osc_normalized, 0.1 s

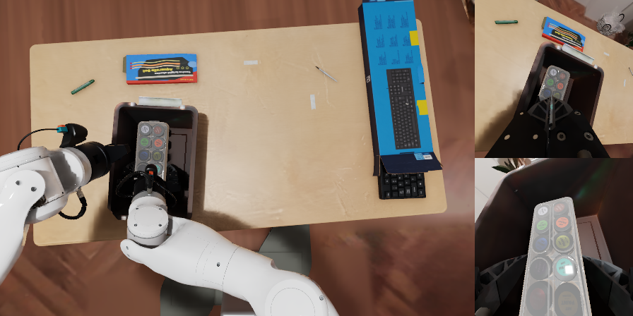R 492 241 58, 61 19 -77, -5 -96 -27, 83. L 520 274 187, 31 -19 -93, 26 -93 27, 0. Camera 444 18 875, 9 -1 -100, 0 -100 1

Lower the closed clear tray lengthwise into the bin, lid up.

[-0.003, -0.001, -0.019, 0.000, 0.000, 0.000, -0.02, 0.045, -0.049, -0.118, 0.020, 0.075, 0.000, 1.00]
